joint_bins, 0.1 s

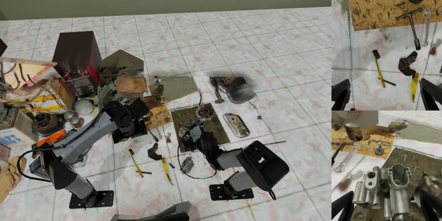R joints 32 82 10 48 0 -4, 288 -149 60, 78 49 -40, 55 -83 6, 92. L joints -47 94 93 -84 -9 -62, 228 124 192, 18 4 -98, 26 -97 1, 98. Camera -151 -30 929, 57 -1 -82, -5 -100 -2

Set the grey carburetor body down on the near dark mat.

128 109 130 108 128 128 240 128 128 128 128 128 128 254
